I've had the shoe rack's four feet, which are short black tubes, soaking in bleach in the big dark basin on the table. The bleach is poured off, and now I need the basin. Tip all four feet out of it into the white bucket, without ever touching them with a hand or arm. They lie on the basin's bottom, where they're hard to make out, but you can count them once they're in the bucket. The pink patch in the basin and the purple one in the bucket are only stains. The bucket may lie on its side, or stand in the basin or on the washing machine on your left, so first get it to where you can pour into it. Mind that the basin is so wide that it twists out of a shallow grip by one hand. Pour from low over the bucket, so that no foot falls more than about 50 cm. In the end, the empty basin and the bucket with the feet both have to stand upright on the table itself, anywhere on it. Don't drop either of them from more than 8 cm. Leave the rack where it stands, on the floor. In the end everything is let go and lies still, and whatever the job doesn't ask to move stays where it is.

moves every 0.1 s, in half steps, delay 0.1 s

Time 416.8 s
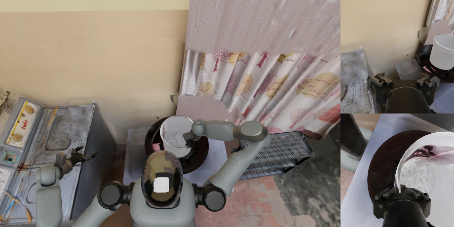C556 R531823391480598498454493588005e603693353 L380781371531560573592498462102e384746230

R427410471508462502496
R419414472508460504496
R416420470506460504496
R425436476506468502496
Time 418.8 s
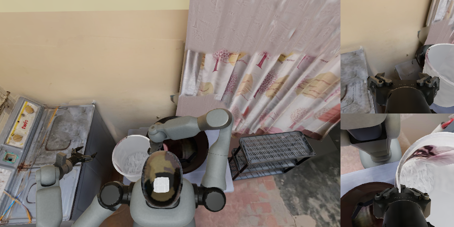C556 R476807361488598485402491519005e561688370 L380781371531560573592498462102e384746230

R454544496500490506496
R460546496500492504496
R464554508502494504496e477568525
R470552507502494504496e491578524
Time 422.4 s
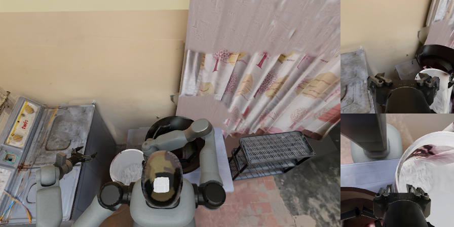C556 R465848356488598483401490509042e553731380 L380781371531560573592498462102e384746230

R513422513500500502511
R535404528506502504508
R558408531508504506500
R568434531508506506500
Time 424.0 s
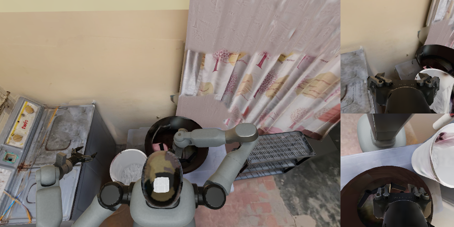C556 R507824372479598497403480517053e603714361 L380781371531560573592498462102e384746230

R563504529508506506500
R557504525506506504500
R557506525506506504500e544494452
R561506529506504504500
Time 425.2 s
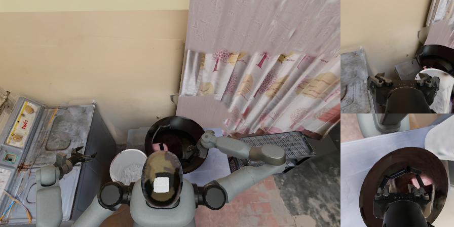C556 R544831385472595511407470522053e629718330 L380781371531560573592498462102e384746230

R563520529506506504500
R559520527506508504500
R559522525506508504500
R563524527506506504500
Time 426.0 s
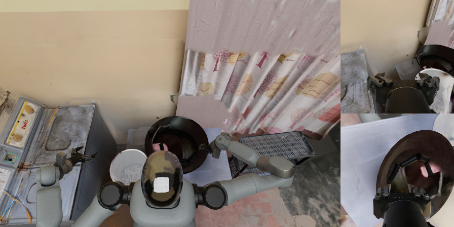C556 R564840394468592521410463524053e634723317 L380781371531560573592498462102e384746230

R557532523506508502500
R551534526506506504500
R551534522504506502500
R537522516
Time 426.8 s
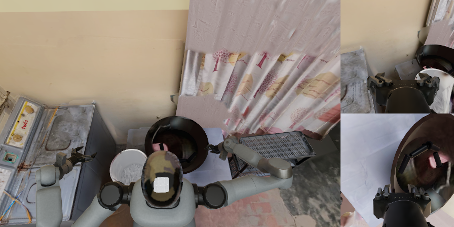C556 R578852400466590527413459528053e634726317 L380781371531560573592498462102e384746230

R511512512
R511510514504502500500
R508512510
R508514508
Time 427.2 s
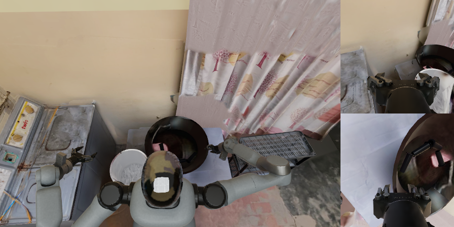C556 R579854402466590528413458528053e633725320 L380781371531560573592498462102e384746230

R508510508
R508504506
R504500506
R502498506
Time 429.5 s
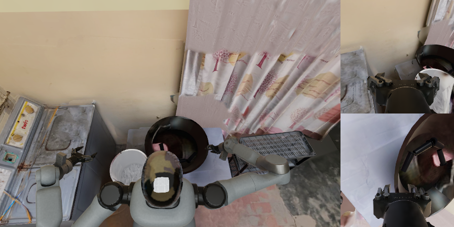C556 R580855403466590529413458528053e633726321 L380781371531560573592498462102e383745231

L509504526498504494500e471488523
L512508539498506490500e456482538
L514512551495506488500e446478553
L519516561493508486500e439474565
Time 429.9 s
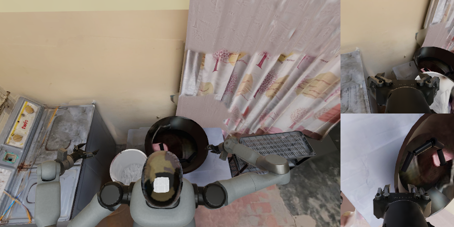C556 R580855403466590529413458527053e633726321 L383782379538559571590492458102e375742239

L525522569491508484500e434470581
L530532577487508483500e432466595
L536540582485508483500e435466609
L542550590483506485500e440466623
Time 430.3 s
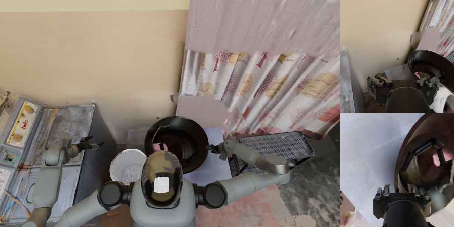C556 R580855403466590529413458527053e633726321 L390785393549559565586480454102e364737254

L548560590479504487500e448466635
L556570589477504487500e461468646
L562580589475504489500e473472655
L566592585474502493500e488478661
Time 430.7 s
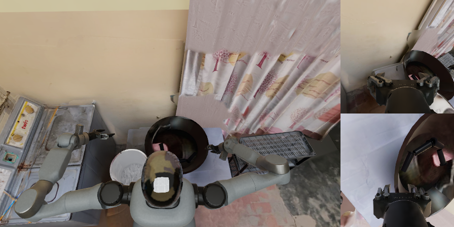C556 R580855403466590529413458527053e633726321 L404799414559562552581462455102e354730287

L572598581474502497500e504484662
L578600574474500499500e520490661
L577602566474500503500e536492656
L579602558476500507500e549498650
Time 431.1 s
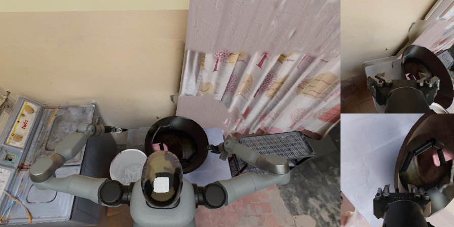C556 R580855403466590529413458527053e633726321 L422819429560570539579453462102e358727320

L580602550478500509500e561504639
L580602540478500509500e570510629
L578592534482500511500e576512615
L572586531485500513500e577514598
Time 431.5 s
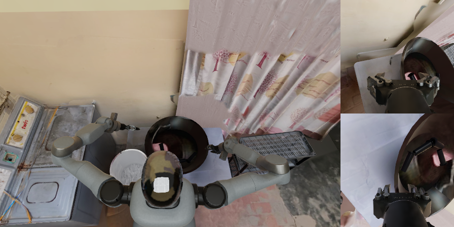C556 R580855403466590529413458527053e633726321 L440838438556578528582452469102e370728346

L569576523488502511500e576516584
L561566517490500510500e571516569
L551556514492500510500e563514555
L545540510494502506500e552512542
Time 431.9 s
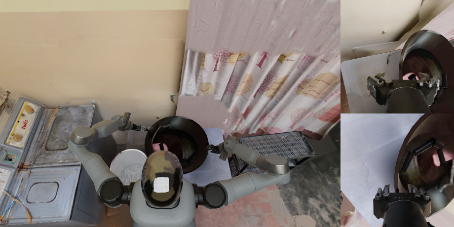C556 R580855403466590529413458527053e633726321 L455851442551583522585455472102e384731361

L530530507496500504500e537508528
L512520505e523506515
L502510502e508502506
L496504500
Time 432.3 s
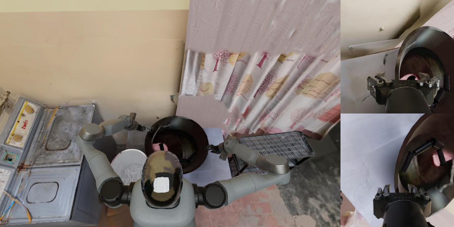C556 R580855403466590529413458527053e633726321 L459855443550584520586456472102e390732366

hold
hold
hold
R494512500 L504512500500500502460
R490522502 L510522498500500502460
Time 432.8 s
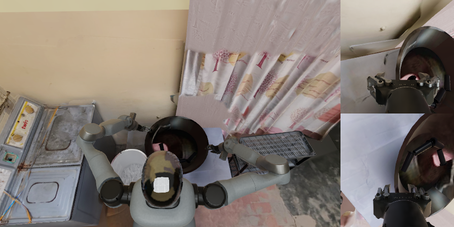C556 R580856403466589529413458527053e632726322 L459856443549585520586457472092e391732367

R486530501 L514528495500500500460
R488530501 L510528496500500500480e535490522
R488526499 L510524498500500500492e541482526
R488526501500502502493e484494537 L506522500500502502491
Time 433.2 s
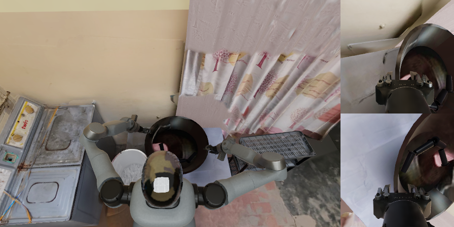C556 R577861404466590529413458527053e631727327 L462861442549585520586457472053e395733369

R488526501500502502493e482492541 L504522500500500502492
R494526498498498498495 L508522498500500500495
R494524500 L510520496e533494518
R492522500 L508518498e537490520
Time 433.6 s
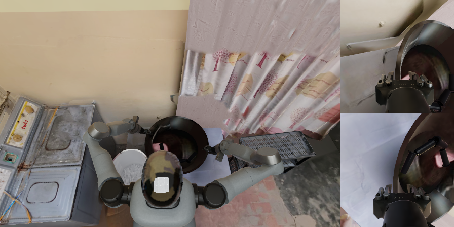C556 R575865405466589529414458527047e628727333 L464866441550584520586456473046e399734372

R492520498 L504516500
R492518500e483496529 L504514502
R494514498e483490529 L506510500
R498512498500500498490 L506510498500500500490e525496511
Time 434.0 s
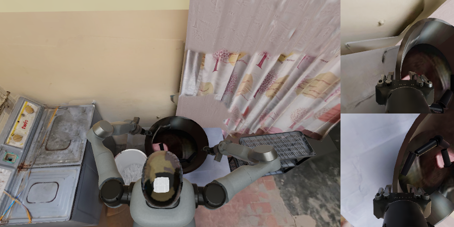C556 R573869405465589529414458527047e626728337 L465868441549585520586457472046e404733374

R498512502500502500490 L506510500500500500490e529494513
R496514498500500500493 L504510500500502502493
R496514498e487496523 L502508502
R494512498e483494525 L504508500
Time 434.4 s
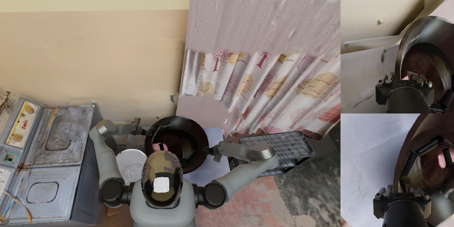C556 R573871405465589530414457527038e624728340 L466870441549585520586457472037e408733376

R498510500 L504510498
R500510500 L506510500e522498509
R498512498 L506510500e527496511
R496512496e485498521 L504508500
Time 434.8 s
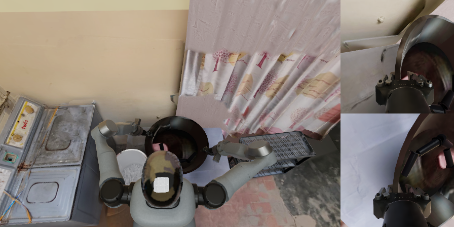C556 R572872405466589530413458527037e622727343 L467873440549585520586457472037e410734376

R494512498e483496523 L502506504
R498510500 L504508500
R498510500 L506510498
R498512498 L506508500e518500507
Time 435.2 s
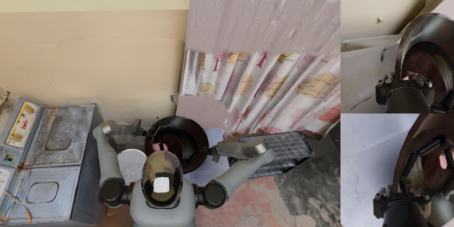C556 R571874406466589530413458527037e620727346 L467874440549585520586457472037e412734377

R498508496498502500463 L506502500500500500463e516498505
R498504498498502500463e492496510 L500500500500500500463
R498502498500500500475e492496510 L500498502500500500475
R488496503502498502489 L506498504500500500485
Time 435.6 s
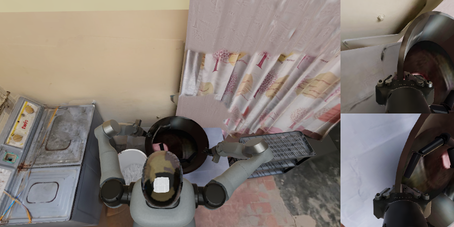C556 R573875405467590529413459529013e619727347 L467875440549585520586457473016e413734378

R488496501500498502489 L506498504500500500485
R488496501500498502489 L506498504500500500485
R488496501 L506498502
R488496501 L504498502
R488496501 L504498502
R488496501 L504498502
R488498501 L504498502
R488498503 L504498502
R490498502 L504498502
R490498500 L504498502
R490498500 L506498502
R490498500 L506498502
R488476499504494502490 L491476486504496498490
R488454497506490500490 L479454471506492498490
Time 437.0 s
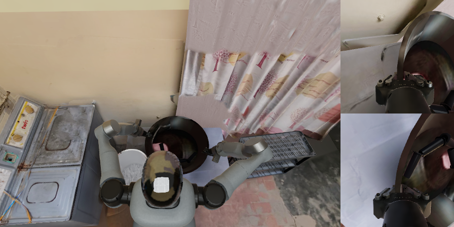C556 R572874405467590529413459526013e619725346 L466873439548585521586457473016e410731376

R478436509514484499490 L466436450514484495490
R477432517518478497490 L459432434520478495490
R462428508518480497490 L448430426518480495490
R452426500518486497490 L445426435516484497490
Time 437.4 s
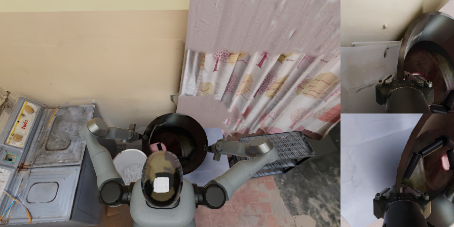C556 R567860408464587535409459509013e621718343 L458860429548580538588457479016e395718368

R442426497518490499490 L437424445516486497490
R434424493518490499490 L431428447516488497490
R428424493518492499490e499464488 L426430453516490497490
R424426496518492499490e496466496 L424430462516492499490
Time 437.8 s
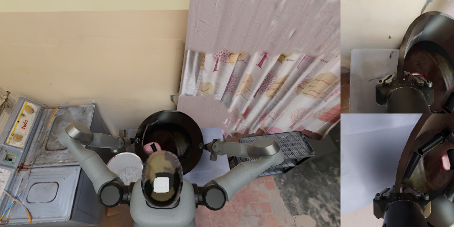C556 R555845408463582544408460498013e623711339 L444844420546573551589458480015e379707353

R420428496518492499490 L420430466518492499490
R418428498518492501490 L418430470518492499490
R416426502518492501490 L417432474518490499490
R414426506520492499490 L415430480518490499490e461468398
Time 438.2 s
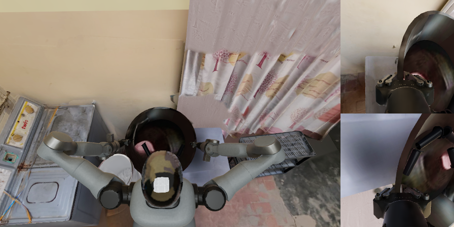C556 R539831408461576552409461488013e620706340 L428829413543565562589461479015e368699334

R412426508520492501490 L413428480518490499490e478460411
R412426508520490501490 L413430480520488499490
R413426514520490501490 L413428482520488501490
R411428514518488501490 L413428480518488501490
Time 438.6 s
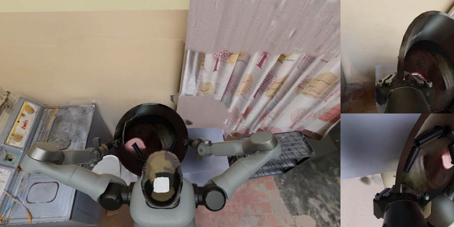C556 R522817411458568559410464477013e615702345 L411815408539556573591463480015e365690319

R411426518520488501490 L413426482520488501490
R411426522520486501490 L413428480520486501490
R411428524520486503490 L417428480520484503490e507466440
R413426528520486503490 L419426480520484503490e505472432
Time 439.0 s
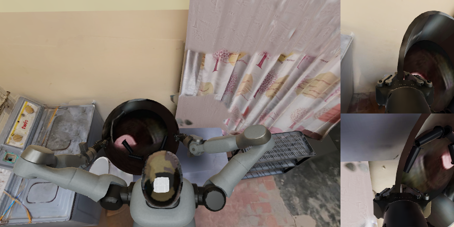C556 R505802415452560564412467464013e607698352 L394801404532546583592466483015e368680310

R413426532520484503490 L421426478520484503490
R414426536520484503490 L421424478520482503490
R414428536520484505490 L425426478520482505490e511480433
R416428538520482505490e471498521 L429428477520482505490e508486424
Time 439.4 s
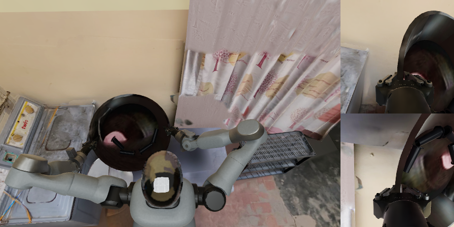C556 R488788422443550566418471451013e599695357 L379787398522535591595470489015e371674298

R416426540520482505490e473500519 L431428475520480505490
R414428540518482507490 L433428473518480505490
R420436538516482507490 L441434473516480505490e514496413
R428440535516484507490 L447438475516482505490e511508403
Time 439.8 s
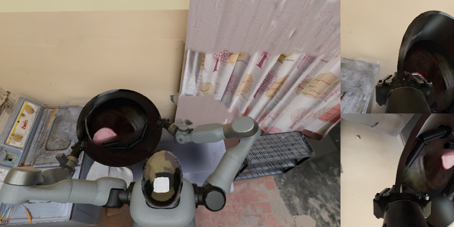C556 R471775429433540563426475437013e593694361 L366773392509524597597475497015e373672286

R457462522510490504490 L469464487510488502490
R486486509 L488486499504496500490
R498496502 L498496502
L496496502
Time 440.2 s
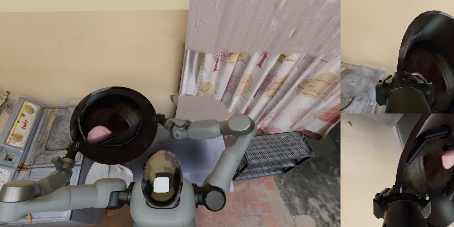C556 R466771432430536562429477433013e590693363 L363769390505520598597476501015e374672277

L496496502
L496496502
R498496502 L496494502
L496494502
L498496502
L498496502
R510506498498502500490 L504504508500500500490
R520512493496506500490 L511510512498502500490
R526518491494506498490 L515514513496504498490e491520480
R525520489494506498490 L515516513494504498490e490524468
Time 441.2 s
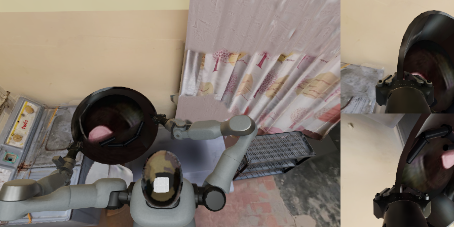C556 R469772431432538563427476436013e592694362 L365771392507522597597475499015e373674277

R526516491494506498490 L515512513496504498490
R518512491 L508508510
R518510493496502498490 L511506512498502498490e491524476
R522516491494504498490 L513510513496504498490e489528471
